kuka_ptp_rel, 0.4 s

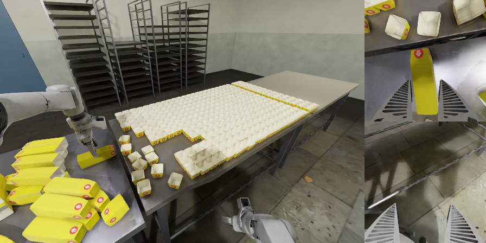R joints -68 0 1 -101 1 -55 0, 421 -235 -224, 48 0 -88, -2 -100 -1, 119. L joints -38 53 106 -56 -16 25 -63, 629 506 82, 16 9 -98, -89 -41 -18, 68. Base. Camera 42 27 631, 84 1 -54, 0 -100 -2

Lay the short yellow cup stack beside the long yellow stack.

L: PTP_REL {A1 -3.46, A2 3.97, A3 3.61, A4 -5.60, A5 0.78, A6 -6.82, A7 0.49}
L: GRIP(67.6)
